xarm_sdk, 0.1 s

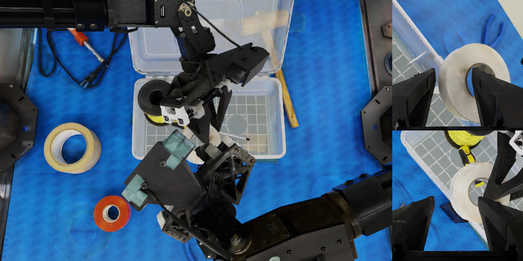R -96 17 207, 51 27 -81, 74 -63 25, 40. L -28 -16 162, -70 -25 -67, -66 58 47, 29. Camera -138 10 678, 20 0 -98, 1 -100 0
right.set_servo_cartesian([-95.7, 17.1, 207.0, 162.9, -31.6, 58.5])
right.set_gripper_position(544)
left.set_servo_cartesian([-28.3, -16.1, 161.7, 144.8, -34.6, -109.2])
left.set_gripper_position(391)

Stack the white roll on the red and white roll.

right.set_servo_cartesian([-133.0, 10.4, 194.4, 165.6, -29.9, 54.4])
right.set_gripper_position(545)
left.set_servo_cartesian([-21.8, -5.1, 163.4, 144.8, -34.7, -108.8])
left.set_gripper_position(0)
